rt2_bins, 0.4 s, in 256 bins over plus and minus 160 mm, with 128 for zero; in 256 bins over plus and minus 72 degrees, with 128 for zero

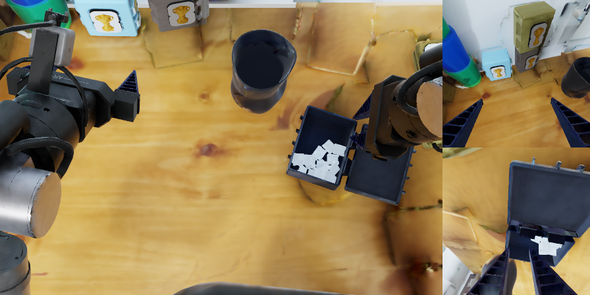R 430 -187 78, 15 19 -97, -99 9 -13, 31. L 439 209 222, 79 -14 -59, -15 -99 3, 103. Camera 144 13 926, 27 2 -96, 8 -100 0

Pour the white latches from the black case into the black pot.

0 137 131 125 134 134 124 191 128 128 128 128 128 128 0
